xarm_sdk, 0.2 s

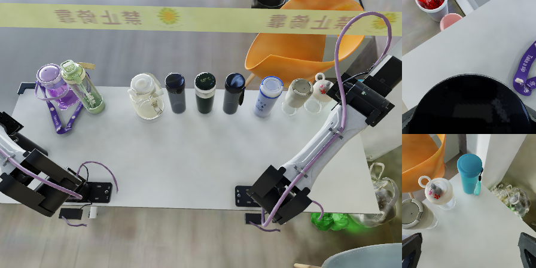R 216 -518 328, 51 -48 -72, -69 -73 0, 88. L 137 522 197, 27 41 -87, 84 -55 0, 63. Camera -177 -99 926, 42 1 -91, 3 -100 0
right.set_servo_cartesian([215.9, -518.0, 327.7, -179.7, -44.2, -43.7])
right.set_gripper_position(839)
left.set_servo_cartesian([137.4, 521.9, 196.6, -179.8, -29.4, 56.8])
left.set_gripper_position(598)

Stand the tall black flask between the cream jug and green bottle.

right.set_servo_cartesian([216.0, -518.1, 327.8, -179.6, -44.2, -43.7])
right.set_gripper_position(850)
left.set_servo_cartesian([137.3, 522.0, 195.0, -180.2, -29.1, 56.5])
left.set_gripper_position(206)
